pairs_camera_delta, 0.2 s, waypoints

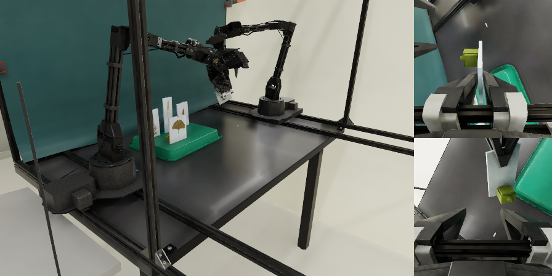R 93 -267 1324, 22 95 -22, -93 27 24, 54. L 64 -192 1252, 21 42 88, 41 78 -47, 4. Camera 493, 0 -93 -36

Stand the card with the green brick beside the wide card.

R: position x=+46 y=-5 z=-1 rotation rx=+4.7 ry=+3.5 rz=+9.6 grip=+6 | L: position x=-36 y=+26 z=+9 rotation rx=-16.6 ry=-12.0 rz=-3.5 grip=-4
